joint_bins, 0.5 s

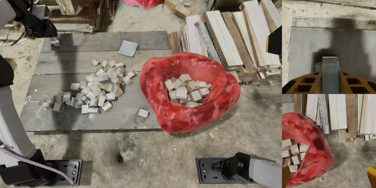R joints -12 77 99 -84 -6 -11, 276 -352 307, 49 1 -87, 1 -100 -1, 94. L joints 11 141 126 -49 4 5, 575 411 61, 45 3 -89, 9 -100 1, 16. Camera 52 0 548, 40 -1 -91, -1 -100 1

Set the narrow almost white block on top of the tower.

128 128 128 128 128 128 255 128 130 131 126 128 130 95
